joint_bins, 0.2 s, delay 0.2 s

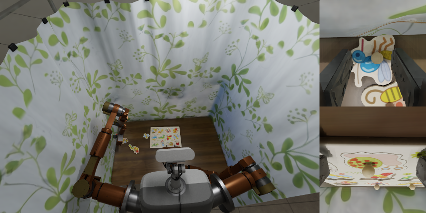R joints -65 106 -153 98 -49 -95 72, 404 -48 24, 71 -2 -71, 3 100 0, 66. L joints 146 -89 -72 -84 2 -20 77, 485 444 51, 1 42 -91, 100 -1 0, 28. Camera -125 61 1298, 62 -2 -78, -6 -100 -2

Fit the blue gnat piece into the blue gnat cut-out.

128 128 128 128 128 128 128 196 133 129 128 133 127 128 128 82
